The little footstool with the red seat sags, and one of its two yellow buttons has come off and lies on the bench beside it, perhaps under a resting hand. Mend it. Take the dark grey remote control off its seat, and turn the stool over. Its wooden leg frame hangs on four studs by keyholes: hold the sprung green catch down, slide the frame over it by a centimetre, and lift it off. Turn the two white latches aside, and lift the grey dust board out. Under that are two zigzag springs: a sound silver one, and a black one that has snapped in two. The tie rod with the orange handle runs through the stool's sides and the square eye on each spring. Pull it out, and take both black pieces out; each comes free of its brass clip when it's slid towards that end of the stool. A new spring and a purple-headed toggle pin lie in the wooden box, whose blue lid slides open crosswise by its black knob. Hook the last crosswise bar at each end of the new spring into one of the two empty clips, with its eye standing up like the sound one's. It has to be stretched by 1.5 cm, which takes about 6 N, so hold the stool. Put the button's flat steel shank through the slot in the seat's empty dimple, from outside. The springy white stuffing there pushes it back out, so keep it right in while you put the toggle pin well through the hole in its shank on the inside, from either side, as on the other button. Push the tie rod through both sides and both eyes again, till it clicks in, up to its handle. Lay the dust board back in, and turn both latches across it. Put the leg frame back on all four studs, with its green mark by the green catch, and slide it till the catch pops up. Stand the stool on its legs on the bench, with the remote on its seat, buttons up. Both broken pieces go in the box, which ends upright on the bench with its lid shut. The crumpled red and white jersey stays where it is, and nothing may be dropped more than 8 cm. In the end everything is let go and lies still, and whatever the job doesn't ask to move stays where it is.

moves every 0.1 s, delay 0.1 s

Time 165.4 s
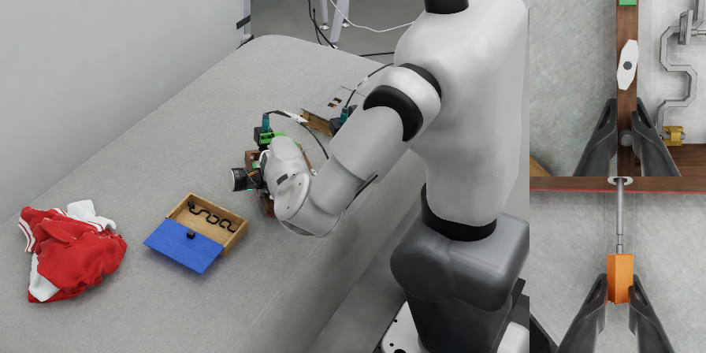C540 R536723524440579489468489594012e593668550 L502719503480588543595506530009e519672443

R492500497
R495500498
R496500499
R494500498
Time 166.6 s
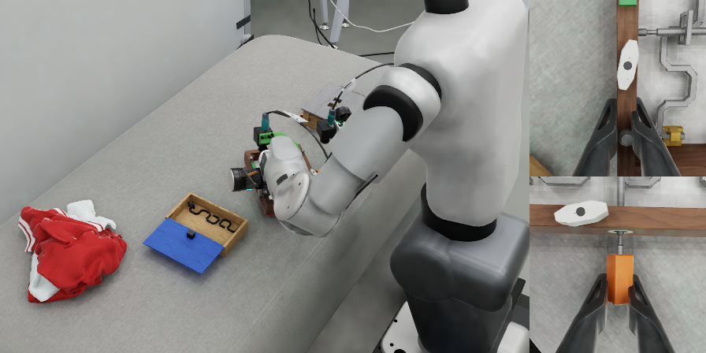C540 R530722522440580489468489594012e589670548 L502719503480588543595507530009e519672443

hold
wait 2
R501500500
R502500500500501499490
R502500501
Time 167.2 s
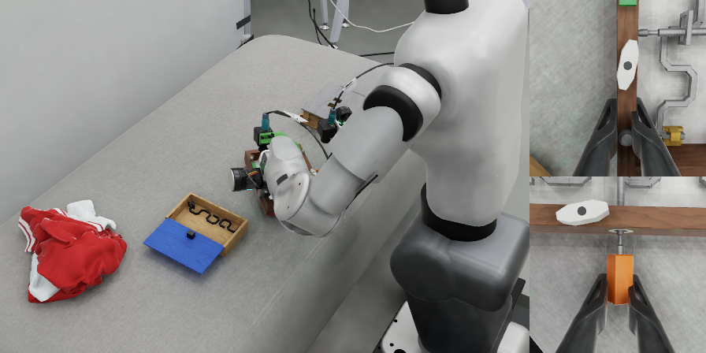C540 R531722522441580489468489594012e590670548 L502719503480588543595507530009e519672443

R502500501500502499490
hold
hold
hold
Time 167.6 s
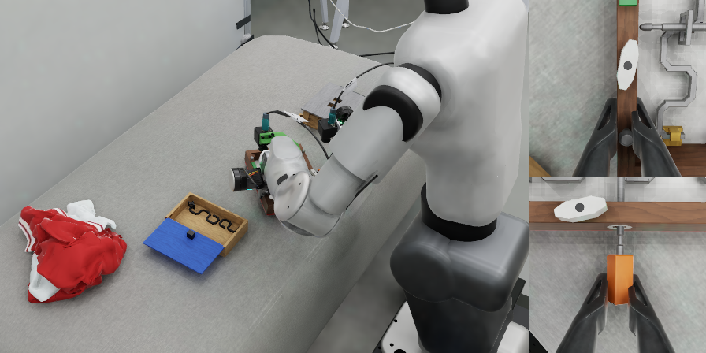C540 R531722522441580490470489595012e590670548 L502719503480588543595506530009e519672443

hold
R499500499
R497500498
R495500498
R495500499
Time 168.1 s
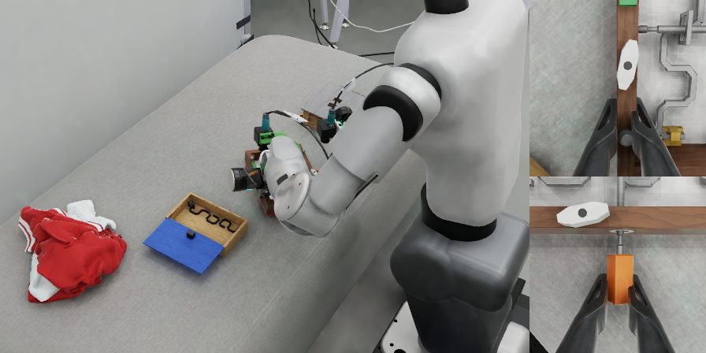C540 R531722522441580490470490595012e589670548 L502719503480588543595506530009e519672443

R495500499
R495500499
R495500499
R495500498
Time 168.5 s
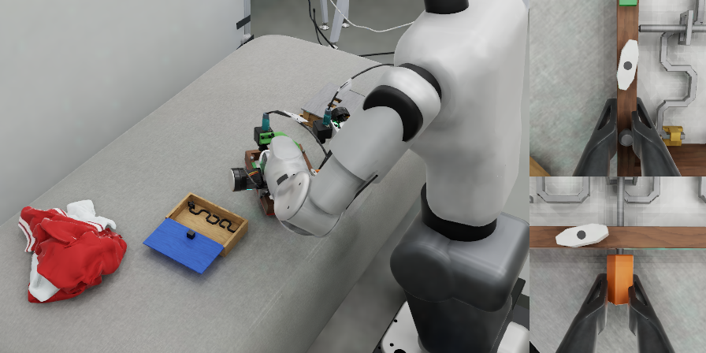C540 R529722521441580490470490595012e588670547 L502719503480588543595506530009e519672443

R497500499
R498499499
R498499500
R498499500
R498499500
R498499500
R498499500
R498499500
R498499500500499500514 L501500501500500500514
R498499500500499500511 L501500501500500500510
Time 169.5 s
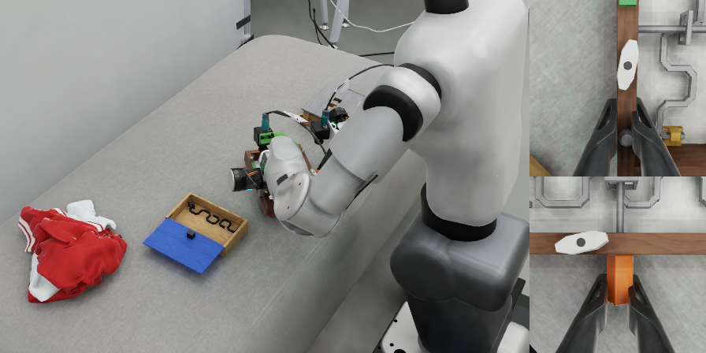C540 R528722521442581490470490595013e587671547 L502719503480588543595506531010e519672443

R499499500500500501507 L500500500500500500507
hold
hold
hold
